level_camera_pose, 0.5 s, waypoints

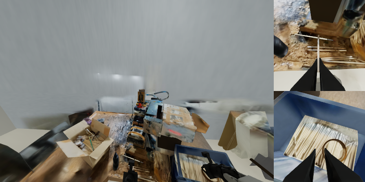R 524 768 360, -6 83 55, 99 -1 11, 25. L -36 811 357, 12 68 72, 99 -3 -14, 5. Base. Camera 885, 0 33 94, 100 0 0
R631692340494583555599499511025 L491703339512568572599497486005 B500500500

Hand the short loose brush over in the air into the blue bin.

R603686332481569569586478546036 L495693334548566557578497438000
